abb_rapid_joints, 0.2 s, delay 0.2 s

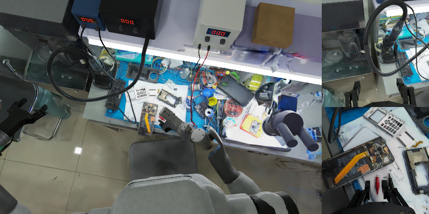R joints -21 19 -27 -119 -11 45 25, 300 -14 38, 46 54 -71, 76 -65 -1, 23. L joints 24 44 -56 -118 -16 60 -70, 365 424 302, 73 -35 -58, -41 -91 4, 72. Camera 183 6 1007, 18 -2 -98, -11 -99 0
T_ROB_R: MoveAbsJ [-20.6,18.8,-26.6,-119.1,-11.1,45.4,25.1], vmax, fine, tool0;
T_ROB_R: g_MoveTo 22.7;
T_ROB_L: MoveAbsJ [23.6,43.5,-56.0,-118.0,-16.1,59.8,-70.5], vmax, fine, tool0;
T_ROB_L: g_MoveTo 72.4;

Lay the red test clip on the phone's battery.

T_ROB_R: MoveAbsJ [-20.3,18.0,-26.7,-118.1,-11.3,45.0,24.6], vmax, fine, tool0;
T_ROB_R: g_MoveTo 22.3;
